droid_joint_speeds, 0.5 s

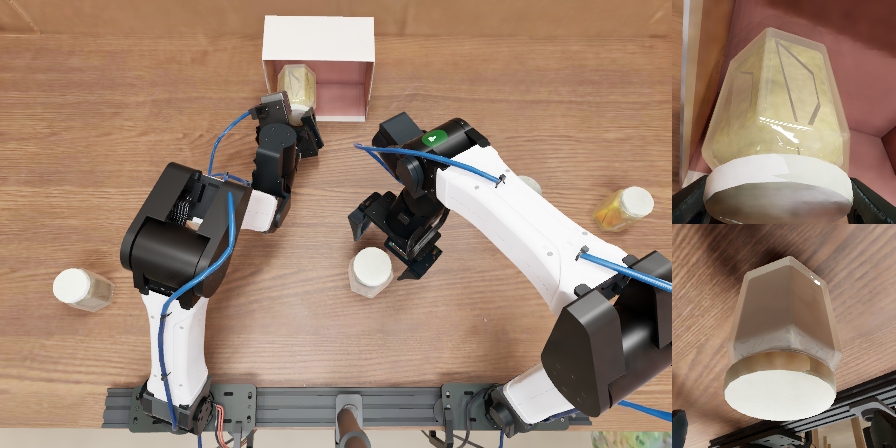R joints 30 103 80 -75 -24 71, 230 -47 127, -31 29 -91, -68 -73 0, 88. L joints -20 128 57 51 -10 -26, 524 100 52, 93 -14 -34, -1 -93 36, 64. Camera 63 35 791, 31 -2 -95, 0 -100 2

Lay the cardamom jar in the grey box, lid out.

[0.06, 0.01, -0.13, 0.14, 0.00, 0.03, 0.05, 0.04, 0.05, -0.01, 0.07, 0.03, 0.02, 0.75]
